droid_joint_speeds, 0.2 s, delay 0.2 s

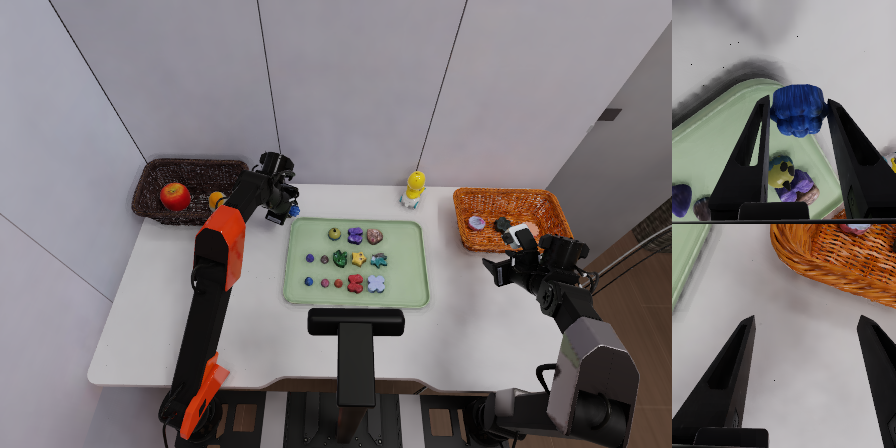R joints -16 81 -47 10 22 -26, 323 -353 141, 73 18 -66, 30 -95 8, 58. L joints -18 138 -131 53 -5 -84, 505 151 63, 40 -24 -89, 81 -36 46, 33. Camera -111 29 900, 56 0 -83, 2 -100 2

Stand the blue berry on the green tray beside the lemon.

[0.01, 0.67, -0.93, 0.63, 0.05, -0.16, 0.39, -0.02, 0.06, -0.06, 0.12, -0.36, -0.60, 1.00]
